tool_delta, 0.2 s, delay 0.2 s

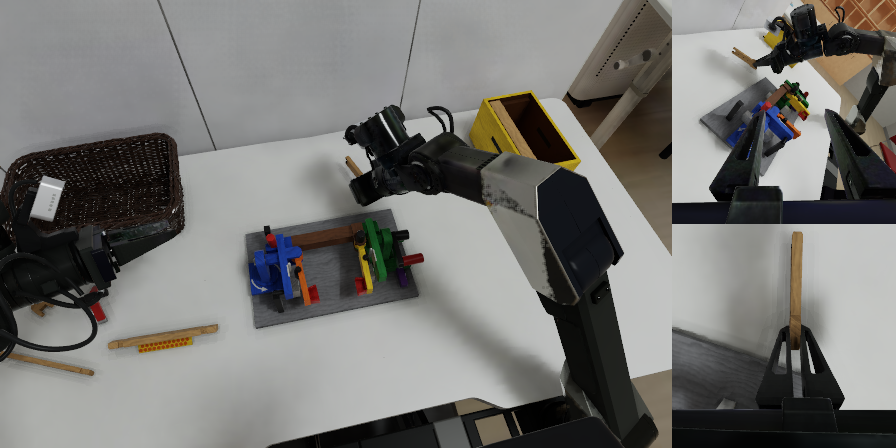R 61 626 456, -27 83 49, 86 -3 52, 7. L -216 444 251, 84 18 52, 50 -61 -61, 49. Camera 671, 0 86 51, 100 0 0

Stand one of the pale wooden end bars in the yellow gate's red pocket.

R512478433494503454493 L500500500500500500501
